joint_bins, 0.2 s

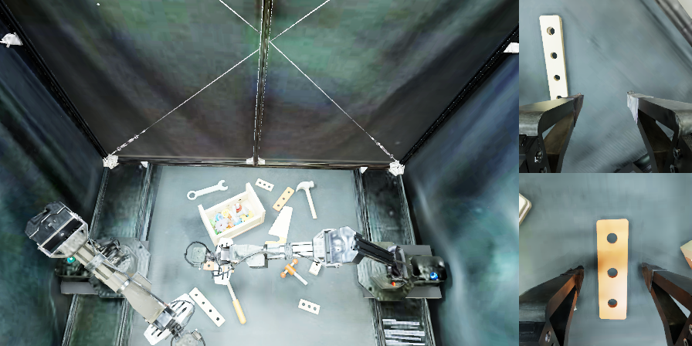R joints -1 42 -22 -1 49 5, 10 127 16, 2 33 -94, 100 -8 -1, 58. L joints -37 -10 37 1 55 7, -173 229 107, -7 -11 -99, -72 70 -3, 42. Camera -225 26 1227, 45 -3 -89, 1 -100 4

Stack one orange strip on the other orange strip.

128 129 127 128 127 128 255 128 128 128 128 128 128 182
